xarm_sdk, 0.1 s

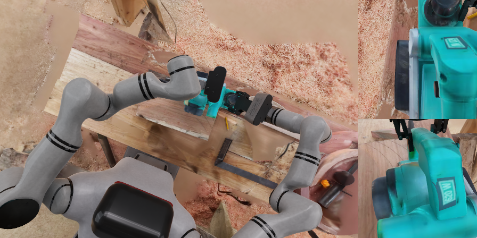R 406 -193 123, 4 58 -82, 100 -7 -1, 45. L 383 -19 165, 2 -8 -100, -99 -15 0, 34. Camera 322 -4 920, -8 -4 -100, 39 -92 0
right.set_servo_cartesian([405.8, -193.5, 123.1, -179.6, -35.4, 85.9])
right.set_gripper_position(595)
left.set_servo_cartesian([382.6, -18.7, 165.4, -179.7, -4.9, -81.2])
left.set_gripper_position(454)

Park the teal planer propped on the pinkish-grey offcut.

right.set_servo_cartesian([409.6, -192.9, 130.9, -180.0, -35.6, 85.5])
right.set_gripper_position(0)
left.set_servo_cartesian([381.9, -17.5, 173.3, -179.8, -4.8, -81.1])
left.set_gripper_position(0)
